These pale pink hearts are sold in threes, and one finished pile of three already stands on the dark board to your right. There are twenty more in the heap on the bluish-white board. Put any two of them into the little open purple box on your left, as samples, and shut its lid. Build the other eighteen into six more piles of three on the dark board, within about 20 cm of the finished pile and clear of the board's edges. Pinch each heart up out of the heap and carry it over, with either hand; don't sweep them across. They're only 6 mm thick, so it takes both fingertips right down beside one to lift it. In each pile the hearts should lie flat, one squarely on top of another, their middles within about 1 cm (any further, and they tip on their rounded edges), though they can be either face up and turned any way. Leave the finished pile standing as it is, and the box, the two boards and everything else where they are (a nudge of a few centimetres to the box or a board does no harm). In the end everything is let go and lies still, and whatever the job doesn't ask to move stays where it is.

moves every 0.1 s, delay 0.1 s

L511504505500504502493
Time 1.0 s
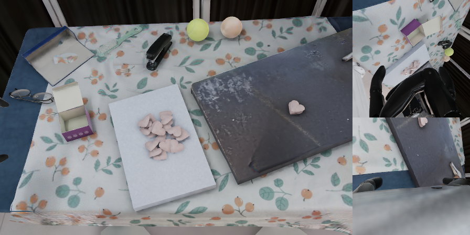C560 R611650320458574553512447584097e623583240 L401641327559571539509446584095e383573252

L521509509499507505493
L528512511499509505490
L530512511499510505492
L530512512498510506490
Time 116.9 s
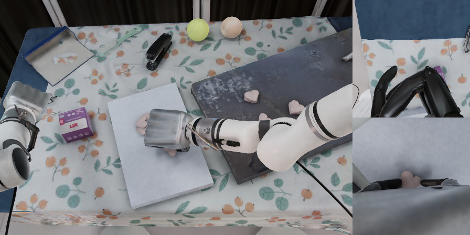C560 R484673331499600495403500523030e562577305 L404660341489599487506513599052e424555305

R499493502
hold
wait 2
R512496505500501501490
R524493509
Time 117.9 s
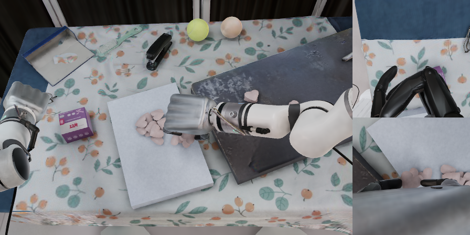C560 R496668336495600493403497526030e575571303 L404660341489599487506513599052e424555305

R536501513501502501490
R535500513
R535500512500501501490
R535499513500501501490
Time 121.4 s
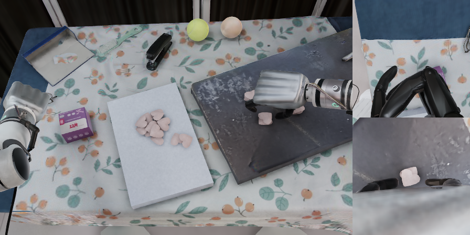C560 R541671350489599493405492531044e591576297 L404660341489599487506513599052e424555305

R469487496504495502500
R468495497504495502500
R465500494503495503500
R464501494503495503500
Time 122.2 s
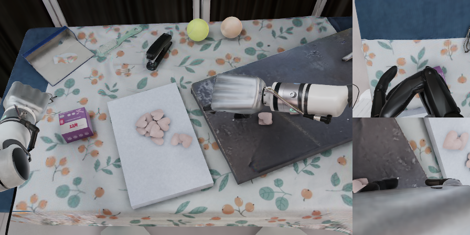C560 R515666348484599503403484515044e584577300 L404660341489599487506513599052e424555305

R465502494504495503500
R464501495503495503500
R464501494503495502500
R465501494504495502500
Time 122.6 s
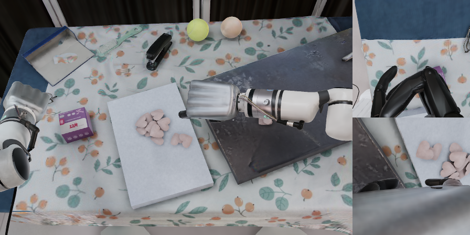C560 R501667346480598507402480507044e578582302 L404660341489599487506513599052e424555305

R465502494504494502500
R466502494503495502500
R478501495502497502500
R483502496502497502500
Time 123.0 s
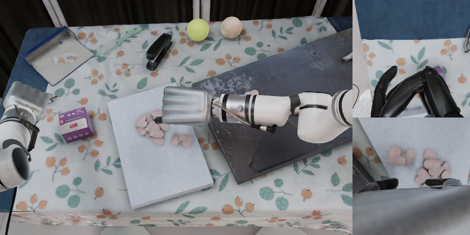C560 R488667344477597511403477499044e570586303 L404660341489599487506513599052e424555305

R482503497502497501500
R480504494501496501500
R484503496501497501500
R489504497
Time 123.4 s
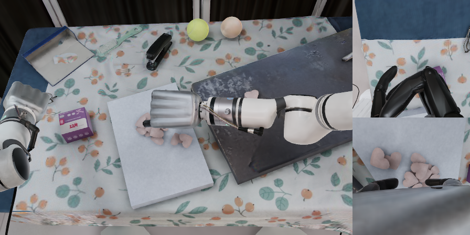C560 R481668344475596512403475495044e566590302 L404660341489599487506513599052e424555305

R491505496
R492505497
R493504498
R493504498501499500500
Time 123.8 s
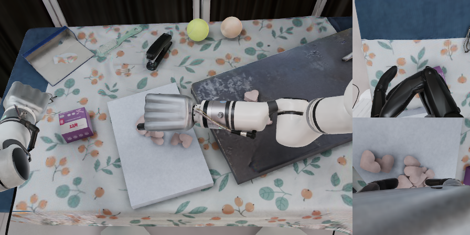C560 R478670343474596513403475494044e563592302 L404660341489599487506513599052e424555305

R493504498
R494504497
R497502498
hold
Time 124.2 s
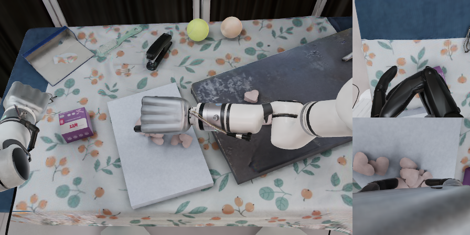C560 R476672343474596514403475494044e561594301 L404660341489599487506513599052e424555305

hold
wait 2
R499505499
R499510499
R500511498
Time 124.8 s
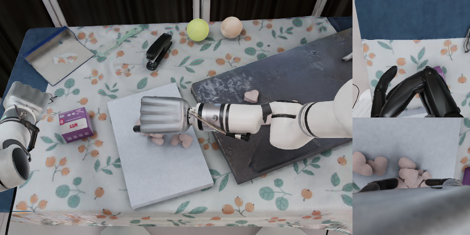C560 R475673343474596514403475493044e560595301 L404660341489599487506513599052e424555305

R501509498
R501505499500500500484
R501504499499500500484
R501503500499500500482
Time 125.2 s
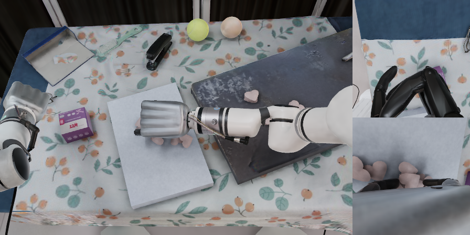C560 R475675342474596513404475493034e559598300 L404660341489599487506513599052e424555305

R501502500500500500488
R501502499500500500493
R501501499500500500493
R501501500500500500493
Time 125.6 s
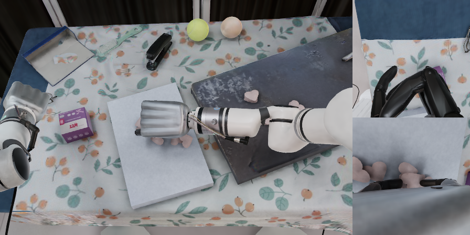C560 R475676342474596513404474493028e559599299 L404660341489599487506513599052e424555305

R501498500500500500504
R501494500
R501483501
R500473503
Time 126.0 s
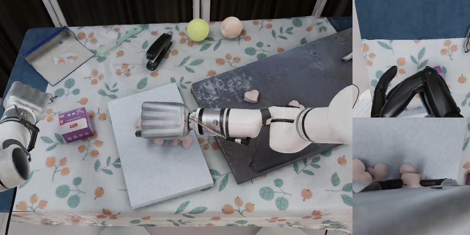C560 R475674341474596513404475493027e560597300 L404660341489599487506513599052e424555305

R500480505
R500493505
hold
hold
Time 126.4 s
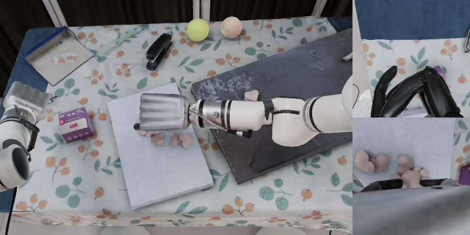C560 R475669342474596513404474493027e563591302 L404660341489599487506513599052e424555305

hold
R511498501498503499500
R524497503497505498500
R534496508496506497500
R536497509495507497500
R536499507496507497500
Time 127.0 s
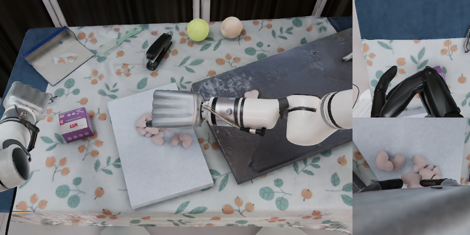C560 R485667343477597510403477500027e569586303 L404660341489599487506513599052e424555305

R536500507496506497500
R536501507495506497500
R536500506496506497500
R535500505496506497500
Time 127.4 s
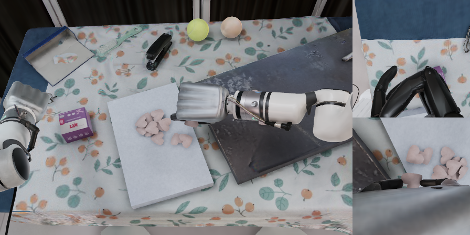C560 R499668345482598505402482510027e577581302 L404660341489599487506513599052e424555305

R536500506496507497500
R536500506496506497500
R536501505495506497500
R536500505496506497500
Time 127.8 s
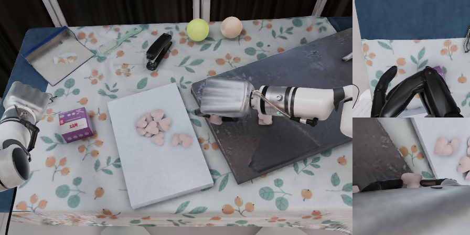C560 R513668346486599499403486520027e583576301 L404660341489599487506513599052e424555305

R535500505496506497500
R535500505496506497500
R535500505496506497500
R533502504497504498500
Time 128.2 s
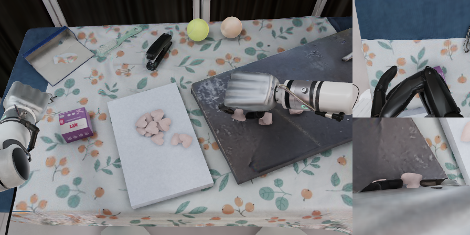C560 R527668348490599493405492529027e587572299 L404660341489599487506513599052e424555305

R528503504499502499500
R523503502499502499500
R517505502
R512507502
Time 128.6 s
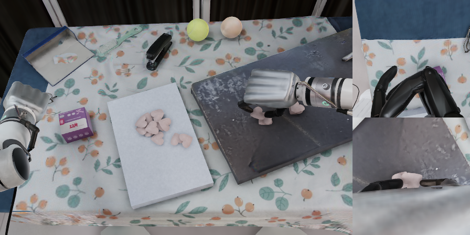C560 R538669349491599491406494533027e590572298 L404660341489599487506513599052e424555305

R508509499
R506507499
R506505500
R504506499
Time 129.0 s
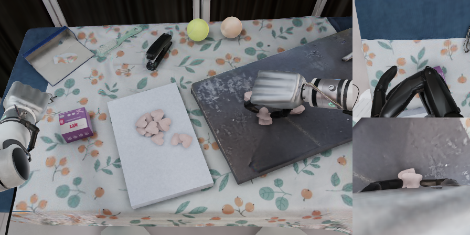C560 R541672350491599491406494533027e590575297 L404660341489599487506513599052e424555305

R503508498
R502507499
R501504499500500500514
R501501499500500500509
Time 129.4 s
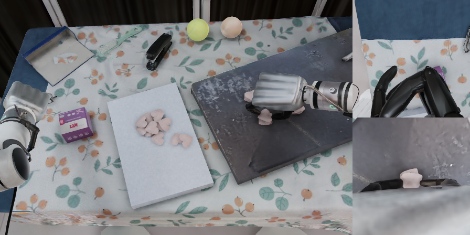C560 R542674350491599491406494533027e590578297 L404660341489599487506513599052e424555305

hold
hold
hold
hold
R500499499500500500524
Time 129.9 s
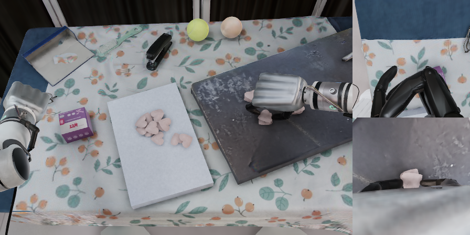C560 R542674350491599491406494533028e590578297 L404660341489599487506513599052e424555305

R500498499500500500523
R501498501500500500512
R500499501500500500505
R500500501500500500505
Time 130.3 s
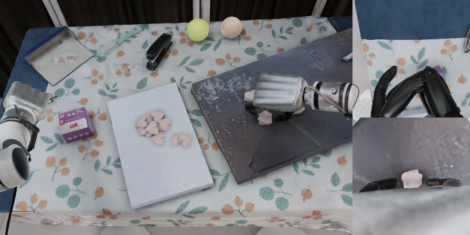C560 R542674349491599491406494533044e591577297 L404660341489599487506513599052e424555305

hold
hold
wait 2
R498490500501498500500
R498481500
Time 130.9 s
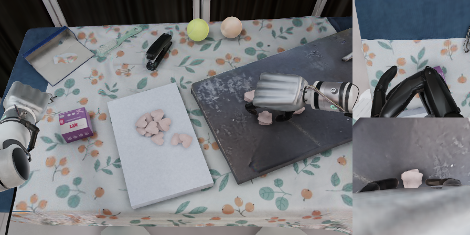C560 R542673349491599491406494533045e590576297 L404660341489599487506513599053e424555305

R488477500503495499500
R478479498504493499500
R469488496504492499500
R468497497504492499500
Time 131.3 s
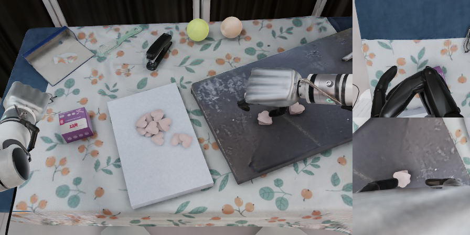C560 R536666348493600494403494525045e588570298 L404660341489599487506513599053e424555305

R465501495503492500500
R465502494504491500500
R465503494504491499496
R465503494503492499500
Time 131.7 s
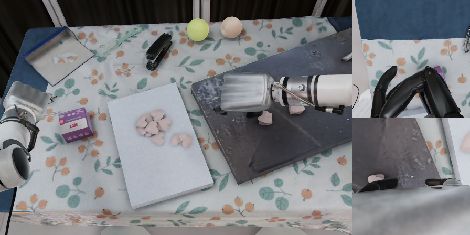C560 R522666347494600499401495512045e583571301 L404660341489599487506513599053e424555305

R464502495504492499500
R465502494504491499500
R465502494503491500500
R465502495504492500500
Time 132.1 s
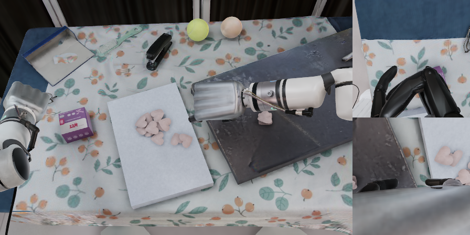C560 R507667344496600504400496499045e575572303 L404660341489599487506513599053e424555305

R464502494504492499500
R465502494503492499500
R465502494504491499500
R467503494504491499500
